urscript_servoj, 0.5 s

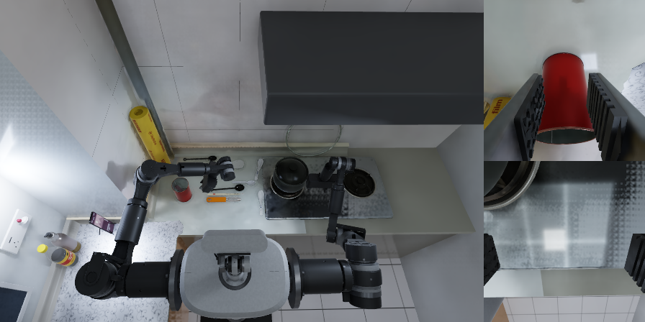R joints -68 74 101 -108 13 132 -6, 482 -437 146, 0 0 -100, -3 -100 0, 80. L joints -3 97 30 -70 -96 89 19, 519 173 145, 1 46 -89, -100 7 3, 28. Camera -130 -2 1444, 52 -3 -85, -2 -100 2
servoj([-1.1890, 1.3001, 1.7608, -1.8828, 0.2265, 2.2951, -0.1053]) # right
rq_move(0) # right
servoj([-0.0505, 1.6851, 0.5189, -1.2229, -1.6728, 1.5560, 0.3401]) # left
rq_move(165) # left

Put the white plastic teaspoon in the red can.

servoj([-1.1951, 1.3016, 1.7606, -1.8868, 0.2267, 2.2944, -0.1036]) # right
servoj([0.2613, 1.6393, 0.0713, -1.0588, -1.5566, 1.2043, 0.5807]) # left
